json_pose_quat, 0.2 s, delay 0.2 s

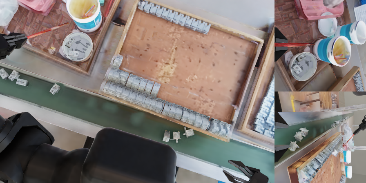R 133 -336 107, 24 92 -31, 97 -25 0, 31. L 312 486 194, 60 -34 -72, -48 -88 1, 7. Camera 123 0 1109, 16 5 -99, 32 -95 0
{"right": {"position": [0.133, -0.336, 0.107], "rotation": [0.360, -0.639, -0.496, -0.464], "gripper": 0.031}, "left": {"position": [0.312, 0.486, 0.194], "rotation": [0.097, 0.899, -0.230, 0.361], "gripper": 0.007}}

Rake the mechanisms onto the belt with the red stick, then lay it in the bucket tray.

{"right": {"position": [0.132, -0.336, 0.106], "rotation": [0.361, -0.639, -0.496, -0.463], "gripper": 0.032}, "left": {"position": [0.395, 0.512, 0.175], "rotation": [0.111, 0.890, -0.296, 0.329], "gripper": 0.000}}
